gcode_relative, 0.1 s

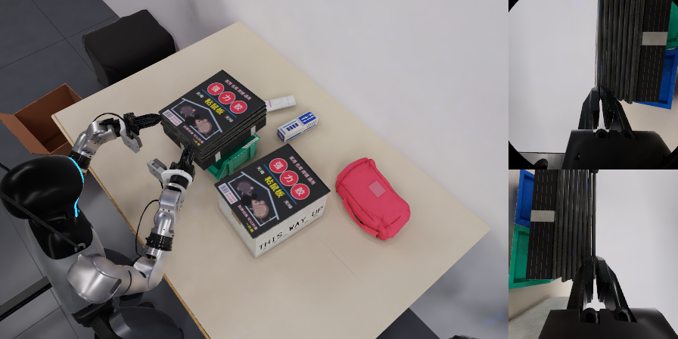R 360 96 176, 72 69 -1, 1 1 100, 3. L 340 242 175, 96 -29 0, 0 0 -100, 4. Camera 90 -581 1151, 32 45 -84, 82 -58 0

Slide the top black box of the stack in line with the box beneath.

T1 G91 G1 X0.0 Y0.0 Z0.0 A0.0 B0.0 C0.0 S2.7
T2 G91 G1 X0.0 Y0.0 Z0.0 A0.0 B0.0 C0.0 S3.6
